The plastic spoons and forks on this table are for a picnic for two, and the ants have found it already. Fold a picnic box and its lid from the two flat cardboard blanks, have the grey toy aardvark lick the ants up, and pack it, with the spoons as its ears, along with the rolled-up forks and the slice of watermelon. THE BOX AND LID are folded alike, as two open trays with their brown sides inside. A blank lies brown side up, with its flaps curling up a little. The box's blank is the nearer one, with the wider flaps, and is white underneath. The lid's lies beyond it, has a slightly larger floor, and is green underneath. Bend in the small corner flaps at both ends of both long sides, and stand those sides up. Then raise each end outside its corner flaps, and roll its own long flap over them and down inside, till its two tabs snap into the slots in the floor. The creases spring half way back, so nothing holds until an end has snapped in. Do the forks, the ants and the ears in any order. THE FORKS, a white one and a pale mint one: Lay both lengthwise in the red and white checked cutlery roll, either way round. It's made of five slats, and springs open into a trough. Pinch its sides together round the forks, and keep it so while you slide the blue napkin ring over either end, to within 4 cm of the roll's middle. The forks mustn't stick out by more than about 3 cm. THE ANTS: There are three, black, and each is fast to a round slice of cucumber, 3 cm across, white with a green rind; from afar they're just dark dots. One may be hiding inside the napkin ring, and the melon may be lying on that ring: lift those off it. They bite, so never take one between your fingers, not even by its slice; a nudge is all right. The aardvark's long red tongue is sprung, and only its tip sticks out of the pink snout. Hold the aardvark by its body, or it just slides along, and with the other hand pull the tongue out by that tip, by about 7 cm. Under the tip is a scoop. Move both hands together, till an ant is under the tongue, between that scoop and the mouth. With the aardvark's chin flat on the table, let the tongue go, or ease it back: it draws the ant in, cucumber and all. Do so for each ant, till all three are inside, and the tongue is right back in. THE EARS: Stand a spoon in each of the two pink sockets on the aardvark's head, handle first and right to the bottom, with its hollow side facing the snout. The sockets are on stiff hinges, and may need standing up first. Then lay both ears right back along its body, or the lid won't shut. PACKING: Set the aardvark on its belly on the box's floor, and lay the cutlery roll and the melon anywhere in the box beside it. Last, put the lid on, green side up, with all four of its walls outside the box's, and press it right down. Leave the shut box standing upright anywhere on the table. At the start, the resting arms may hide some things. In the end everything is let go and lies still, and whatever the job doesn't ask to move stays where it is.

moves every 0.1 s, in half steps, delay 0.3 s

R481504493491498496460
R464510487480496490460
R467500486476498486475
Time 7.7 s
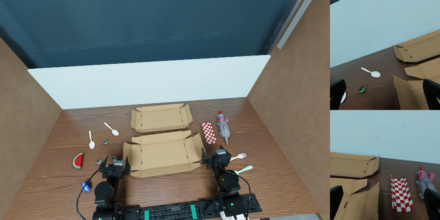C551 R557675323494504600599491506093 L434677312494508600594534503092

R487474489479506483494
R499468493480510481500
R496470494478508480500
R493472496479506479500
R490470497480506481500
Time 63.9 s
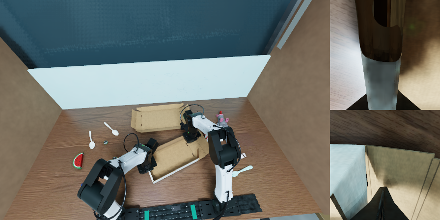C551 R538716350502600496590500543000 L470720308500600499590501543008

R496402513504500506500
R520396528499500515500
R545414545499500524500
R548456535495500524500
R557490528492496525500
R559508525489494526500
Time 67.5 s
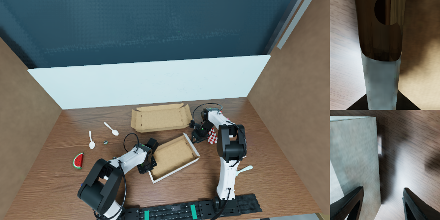C551 R543710347461589477580545539046 L470719309499600500590501543008

R446516473497500501500
R445526471496500500500
R448532470498500490495 L504500500
R448536465500500482495 L506500501
R451536464501500476494 L508500502
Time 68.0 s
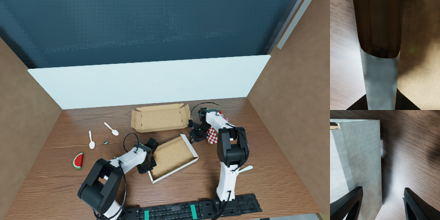C551 R541710347470594486585533541047 L469720308498600499590503544008

R453538464503500472500 L508500502
R453548459501500471500 L511498501
R452558456501500471500 L511498501
R458570450487502485500 L514498503501502494494
R461580443474502498500 L516498504502502492494
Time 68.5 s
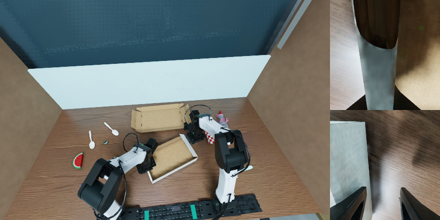C551 R540713348497600501590502544038 L468720308497600498590504544008

R459582439468502511500 L515498505504502493494
R458580441465500516486 L516498504502502492494
R458576441466498519486 L516498504502502492494
R460568445467498517479 L515496501501502494494
R466556452471498517486 L515496501501502494494
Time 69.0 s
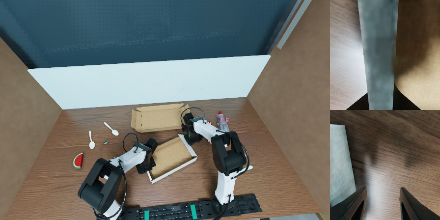C551 R541715349511599508590486541031 L467720308496600498590504544008

R468552457472498515484 L515496501501502494494
R472546462476498513490 L515496501501502494494
R479542465479498510500 L514496498499502493494
R480540468479498510500 L514496498499502493494
R481540466479498510500 L514496498499502493494
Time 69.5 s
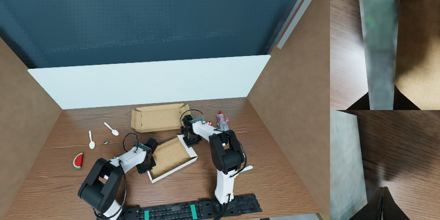C551 R539719346507600503590492542000 L468720309496600499590504544008

R480540468479498510500 L514496498499502493494
R481540466479498510500 L514496498499502493494
R481540466479498510500 L514496498499502493494
R481540466479498510500 L514496498499500493494
R473524478484498510500 L514496498499500493494
R468508488489496513500 L514496498499500493494
R470508489489496513500 L514496498499502493494
R469508491491498513500 L514496498499502493494
R469508491491498513500 L514496498499502493494
R469508491491496513500 L514496498499502493494
R469508491489496513500 L514496498499502493494
R469508491491498513500 L514496498499500493494
R469508491491496513500 L514496498499500493494
R469508491491496513500 L514496498499502493494
R479500498480496526500 L514496498499502493494
R488492507471496541500 L514496498499502493494
R485486513469496554514 L513496497499500493494
R486490515471496559506 L512498495498500495494
R479488510477494551500 L510498494496500494494
R473486509484494546500 L510498494496500494494
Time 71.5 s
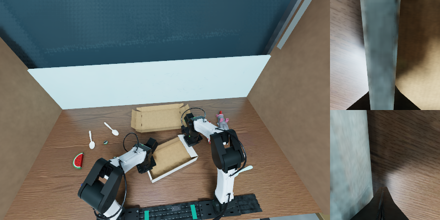C551 R539716345499600494591504542002 L468720309497600500590503543008

R479486512485496544512 L510498494496500494494
R485488513481496547513 L510498494496500494494
R488492514484498541518 L510498494496500494494
R490492515490498533512 L510498494496500494494
R486478515499498524516 L510498494496500494494
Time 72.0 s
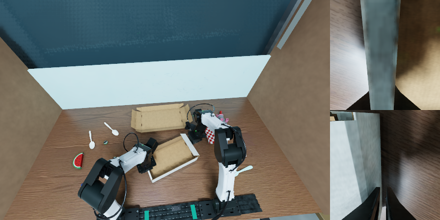C551 R539712346475595481587531539011 L468720310497600500590503543008

R482468518505496521511 L510498494496500494494
R484472514505498518516 L508498493
R486472515504500515511 L505498494
R472476502501498516507 L504498496
R458480490498498517500 L504498496
